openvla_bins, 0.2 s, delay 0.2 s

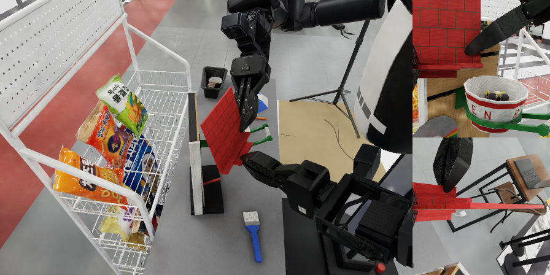R 78 -24 586, -20 96 -20, -83 -6 56, 4. L 81 47 535, -64 -29 71, 29 77 57, 5. Camera 763, -1 -70 -71

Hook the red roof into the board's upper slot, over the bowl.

128 129 128 128 128 127 0 128 128 128 128 128 128 60
